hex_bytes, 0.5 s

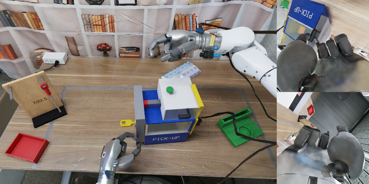R 62 362 431, -64 24 -73, 70 -20 -68, 32, tips -56 -136 238, -53 -176 237, -21 -135 138, -1 -137 134, 13 -143 127. L -2 658 278, 77 41 48, -53 1 85, 14, tips -59 154 215, -61 178 216, -33 154 123, -15 157 118, 1 164 112. Camera 789, 0 78 63, 100 0 0

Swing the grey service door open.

800800800800800800A4B8008008008008008008008008008008008008008008008E1A3F61D7D49247EDFFF800800800800800800800800800800800800800800800
